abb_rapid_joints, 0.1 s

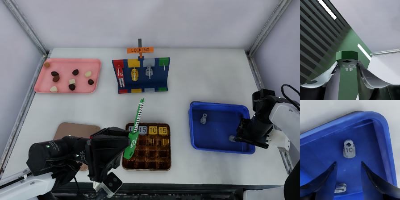R joints -16 91 55 -57 11 101, 249 -376 58, -9 -19 -98, -90 44 0, 33. L joints -45 67 23 79 53 104, 130 21 379, -21 -91 35, 61 -41 -68, 26. Camera 27 -23 737, 49 1 -87, 1 -100 0
T_ROB_R: MoveAbsJ [-15.9,91.3,55.3,-56.8,11.5,101.2], vmax, fine, tool0;
T_ROB_R: g_MoveTo 33.1;
T_ROB_L: MoveAbsJ [-45.0,67.1,22.9,78.9,53.1,103.8], vmax, fine, tool0;
T_ROB_L: g_MoveTo 25.6;

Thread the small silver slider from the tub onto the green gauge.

T_ROB_R: MoveAbsJ [-15.4,92.1,54.5,-55.1,11.1,100.7], vmax, fine, tool0;
T_ROB_R: g_MoveTo 38.6;
T_ROB_L: g_MoveTo 0.0;
